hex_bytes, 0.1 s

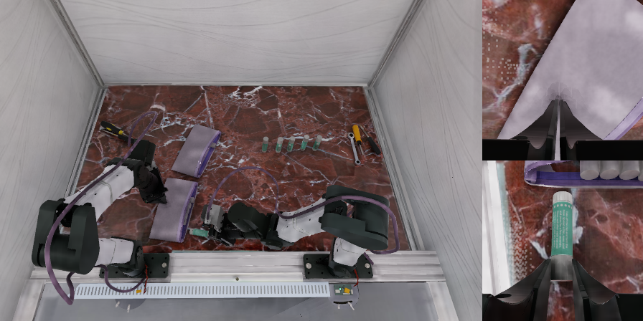R -82 909 267, -85 51 14, 16 0 99, 18. L -246 904 380, 12 97 22, 91 -19 36, 0. Camera 941, 1 86 50, 100 -1 0

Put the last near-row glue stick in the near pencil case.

800800800800800800F71800800800800800800FFF
